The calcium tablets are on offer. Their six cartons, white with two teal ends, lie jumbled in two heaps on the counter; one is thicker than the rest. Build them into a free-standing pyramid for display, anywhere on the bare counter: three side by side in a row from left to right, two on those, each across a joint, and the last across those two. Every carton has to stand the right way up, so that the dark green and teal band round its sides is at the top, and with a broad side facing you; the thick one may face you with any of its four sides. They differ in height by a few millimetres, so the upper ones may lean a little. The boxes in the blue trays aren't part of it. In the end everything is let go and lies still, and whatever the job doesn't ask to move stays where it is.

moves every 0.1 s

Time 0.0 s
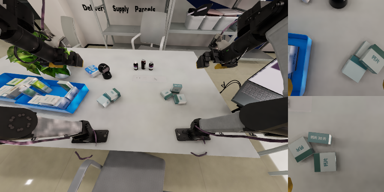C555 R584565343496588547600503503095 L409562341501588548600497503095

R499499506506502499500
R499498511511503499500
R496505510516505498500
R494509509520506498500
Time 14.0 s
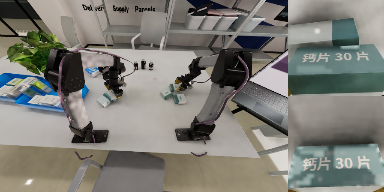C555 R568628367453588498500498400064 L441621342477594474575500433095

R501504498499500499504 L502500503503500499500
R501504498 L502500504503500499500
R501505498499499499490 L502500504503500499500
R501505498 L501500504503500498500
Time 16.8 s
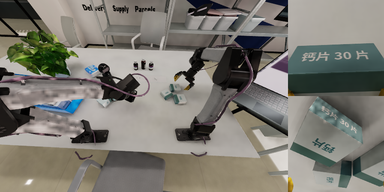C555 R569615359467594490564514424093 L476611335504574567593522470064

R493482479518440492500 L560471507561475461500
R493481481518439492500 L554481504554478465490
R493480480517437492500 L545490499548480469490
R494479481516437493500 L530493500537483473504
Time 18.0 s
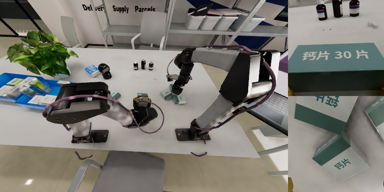C555 R564610341505599490553506584093 L498620333501517599600505498064

R500487490505440491500 L498493500503498494490
R500492494505449493500 L498493500503498494504
R501496497505457494500 L498493500503498494500
R504502497503470496500 L498493500503498494490
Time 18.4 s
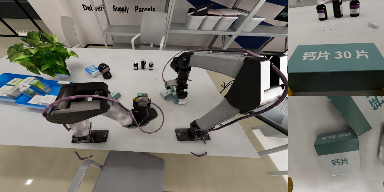C555 R564611338515599494508504600093 L498620333501517599600505498064

R505507496502479497500 L498493500503498494490
R504502499503487498500 L498493500503498494490
R502495502504492499500 L498493500503498493504
R499489506506495500500 L499494500503498494500
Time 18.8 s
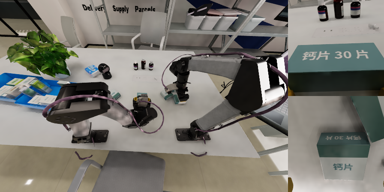C555 R565615337518598494496507600093 L497620333500516599600504499064

R499488505506497501500 L499495500502499495490
R499488504505497501500 L500496500502499496490
R499488503505498501500 L500497500501500496490
R499488502505498501500 L500497500501500497504
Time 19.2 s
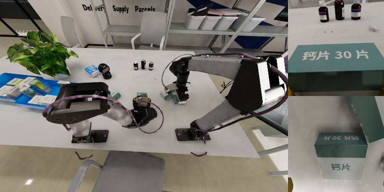C555 R565615337518598495495506600093 L497619333500515599600502500064

R499488502505498501500 L500498500
R499488502505498501500 L500498500501500497490
R499488502504498501500 L500498500
R499489501504498501500 L500498500501500497504
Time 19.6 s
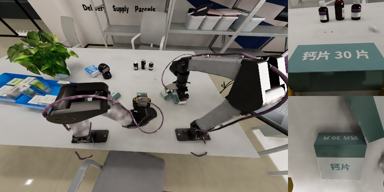C555 R565615338518598495494506600093 L497619333500515599600502500064

R499489501504498501500 L500498500
R499489501504498501500 L500498500501500498490
R499489501504498501500
R499489501504498501500 L500498500500500498504
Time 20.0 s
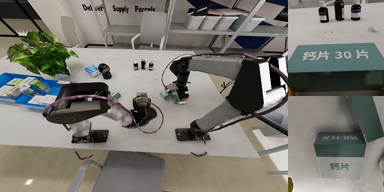C555 R565614338518598496494505600093 L497619333500514599600501500064

R500490501504499500500
R500493501 L500499500500500498490
R500497500 L500498500
L501498500501500498504
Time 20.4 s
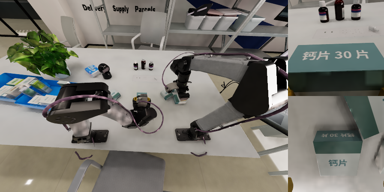C555 R565613338517598499493502600093 L497619333500515599600502500064

L501498500
L501498500500500497490
hold
L500498500500500497504
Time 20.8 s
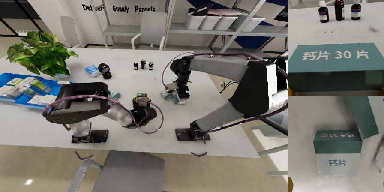C555 R565612338518598499493502600093 L497619333500515599600502500064

L501498500
L501498500501500497490
L501498500
L501498500501500497504
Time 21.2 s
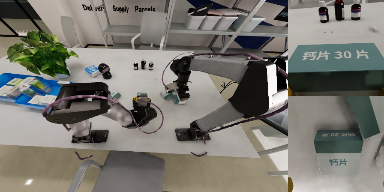C555 R565612338518598499493502600093 L497619333500515599600502500064

hold
L500498500500500498490
hold
R502504506503500500500 L500503500500499496504
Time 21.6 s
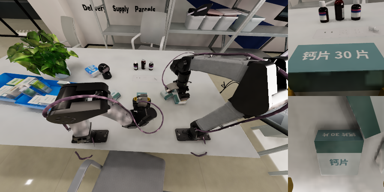C555 R565612338518598499493502600093 L497619333500515599600502500064

R504509511505500500500 L501507499499499493500
R507517511506501500500 L503510500499499493490
R510525507505501500500 L504512500499499495490
R513533502501501499500 L506511500500500495504
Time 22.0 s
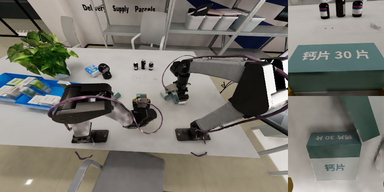C555 R566617338519598502494499600093 L497623333499516599600501501064

R513537502499501499500 L506508500500500494500
R510534502498500499500 L505506500501500494490
R509533500497499499500 L505504501501500493490
R503522500499498499500 L504503501501500496504
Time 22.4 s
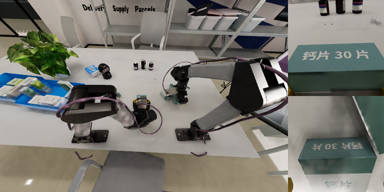C555 R569625338520598500495501600093 L497626333499516599600501501064

R499512500501497500500 L502502500501500498500
R498508501501497500500 L502501500500500499490
R500507500
R501506499 L502500500500500499504
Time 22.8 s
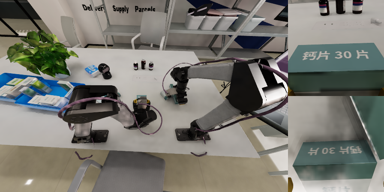C555 R569626339519598502495499600093 L497626333499516599600500501064

R501506498
R501506498 L502501500500500499490
R501506498
R501506498 L502500500500500499504
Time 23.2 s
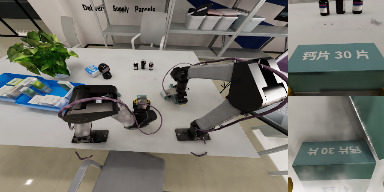C555 R569626339519598502494499600093 L497626333499516599600500501064

R501506498
R501506498 L502500500500500499490
R501505498
R501504499 L502500500500500499504
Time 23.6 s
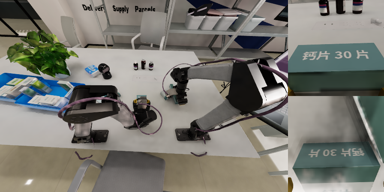C555 R569627338520598502493500600093 L497626333499516599600500501064

R501503499
R501502499 L502501500500501499490
R501502499
L501501500500501499504
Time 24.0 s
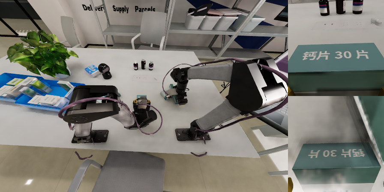C555 R569627338520598502493500600093 L497626333499515599600500501064

hold
L501500500500501499490
hold
L501500500500501499504
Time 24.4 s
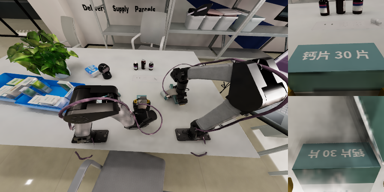C555 R569627338520598502493500600093 L497626333499515599600500501064

hold
L501500500500501499490
R500502499500500500463 L501500500500501499531
R500501499500500500463 L501500500500501499532
